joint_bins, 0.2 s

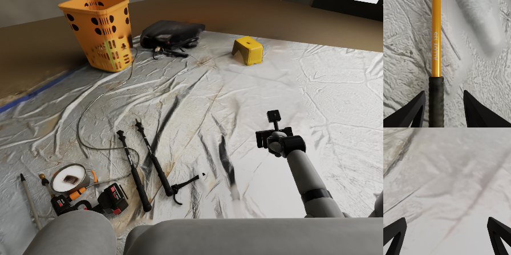R joints 5 13 0 -98 0 41 0, 600 -278 132, 76 -13 -64, 1 -98 20, 89. L joints 46 24 82 -81 0 29 -64, -37 658 87, 40 27 -87, 56 -83 0, 43. Torso joints 12. Base. Camera 63 61 738, 70 0 -72, -1 -100 0

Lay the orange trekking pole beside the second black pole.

128 128 128 128 128 128 128 253 128 135 129 145 129 116 125 124 128 128 128 128
